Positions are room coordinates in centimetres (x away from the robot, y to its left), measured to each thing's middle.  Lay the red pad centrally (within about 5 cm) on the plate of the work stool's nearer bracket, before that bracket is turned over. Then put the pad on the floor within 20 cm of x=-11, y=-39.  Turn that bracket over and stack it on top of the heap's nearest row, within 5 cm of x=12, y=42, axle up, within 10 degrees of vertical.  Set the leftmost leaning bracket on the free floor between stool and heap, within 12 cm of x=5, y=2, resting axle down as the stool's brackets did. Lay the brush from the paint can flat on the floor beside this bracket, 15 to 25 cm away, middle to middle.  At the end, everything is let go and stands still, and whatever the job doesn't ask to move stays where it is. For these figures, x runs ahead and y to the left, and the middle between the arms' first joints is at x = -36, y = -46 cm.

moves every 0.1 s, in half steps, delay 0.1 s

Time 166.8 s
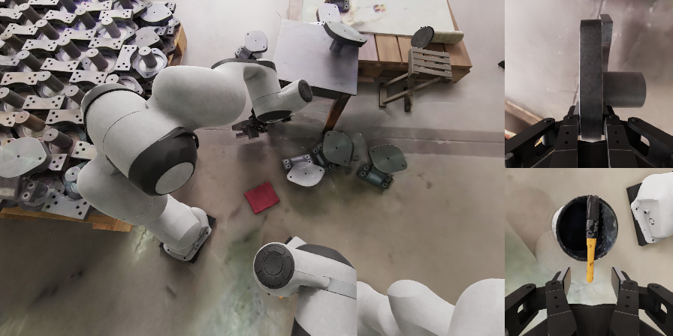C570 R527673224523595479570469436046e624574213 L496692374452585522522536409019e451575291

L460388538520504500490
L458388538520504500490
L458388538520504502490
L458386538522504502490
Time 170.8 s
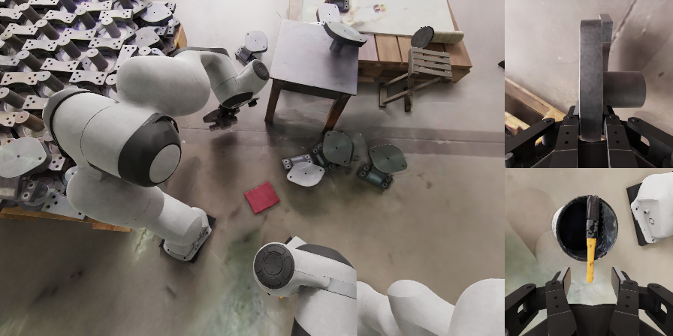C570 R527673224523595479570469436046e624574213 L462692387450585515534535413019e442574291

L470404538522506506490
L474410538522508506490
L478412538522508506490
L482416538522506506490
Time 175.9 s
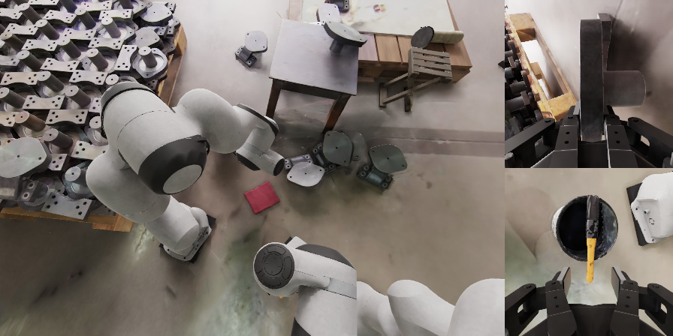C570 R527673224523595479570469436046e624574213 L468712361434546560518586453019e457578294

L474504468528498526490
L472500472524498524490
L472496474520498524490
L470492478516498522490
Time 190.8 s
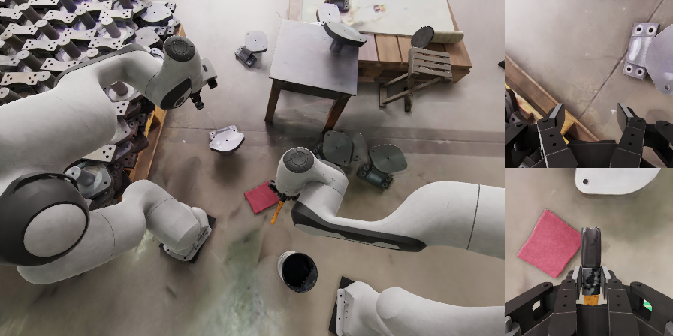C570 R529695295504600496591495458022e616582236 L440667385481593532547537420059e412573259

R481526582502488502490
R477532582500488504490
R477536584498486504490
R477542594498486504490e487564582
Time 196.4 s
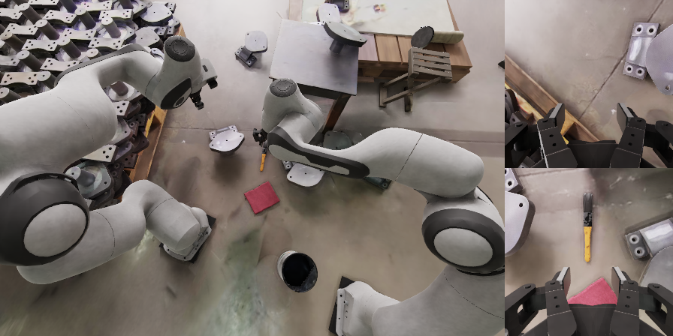C570 R516687342497600501599503486047e602602260 L440667385481593532547537420059e412573259

R531512452498508494500
R524518460496508496500
R520514464496508496500
R516510466496504496500
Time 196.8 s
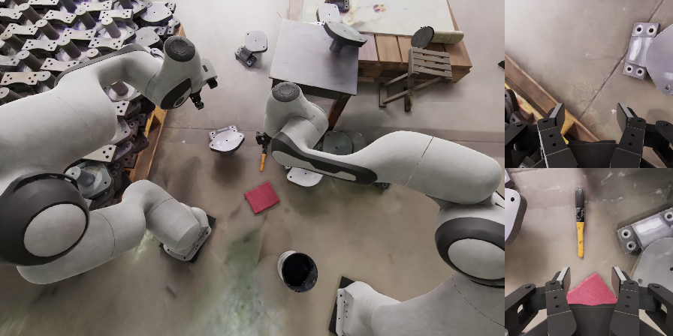C570 R519688340498600501599502483047e603598257 L440667385481593532547537420059e412573259

R510506470
R504506478
R500504486
R498504496
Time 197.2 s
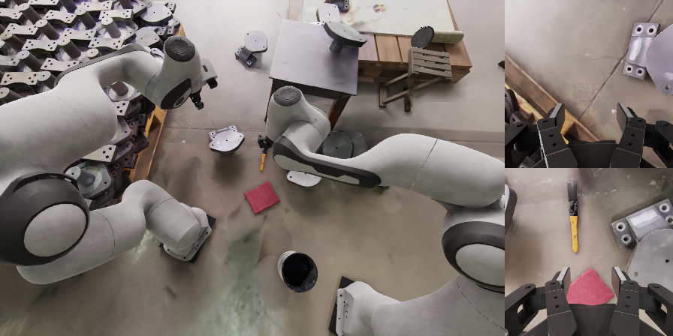C570 R520688336500600500598500483047e604596256 L440667385481593532547537420059e412573259

hold
R498500504
R498500506
R498500506
R498500504
R496500504
R496500504
R496500504
R496500504
R496500504
R496502504
R496502502
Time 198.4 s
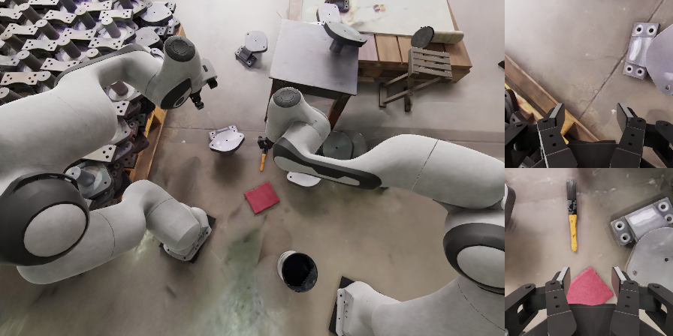C570 R520688336500600501598500482047e604596255 L440667385481593532547537420059e412573259

R496504500
R498502500
hold
hold
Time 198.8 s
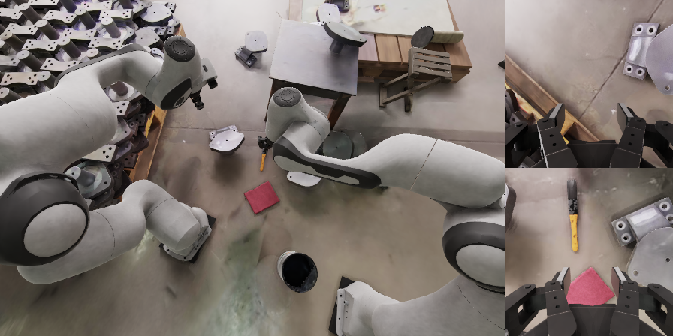C570 R520689336500600500598500482047e604596256 L440667385481593532547537420059e412573259

hold
hold
hold
hold
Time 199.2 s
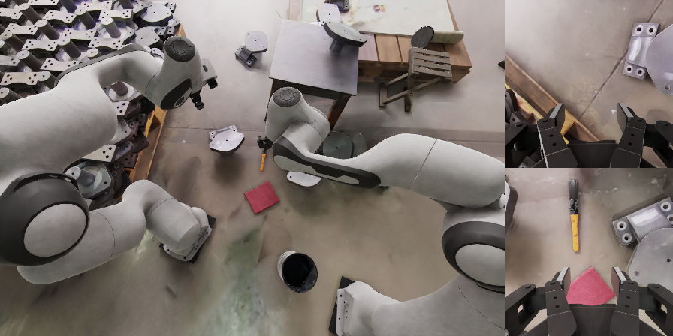C570 R520689336499600500599501483047e604596256 L440667385481593532547537420059e412573259

hold
hold
hold
hold
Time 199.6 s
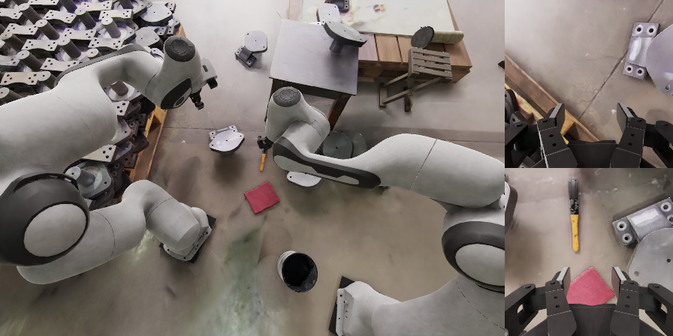C570 R520689336499600500599501483047e604596256 L440667385481593532547537420059e412573259

hold
hold
hold
hold
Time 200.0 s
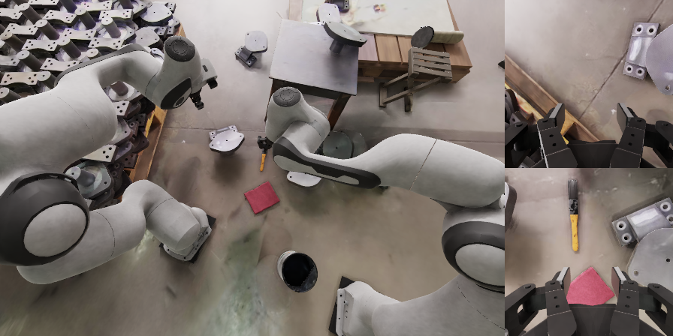C570 R520689336500600500599500483047e604596256 L440667385481593532547537420059e412573259

hold
hold
hold
hold
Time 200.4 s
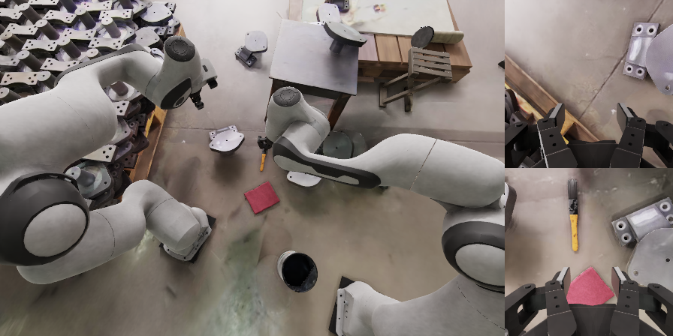C570 R520689336500600500599500483047e604596256 L440667385481593532547537420059e412573259

done
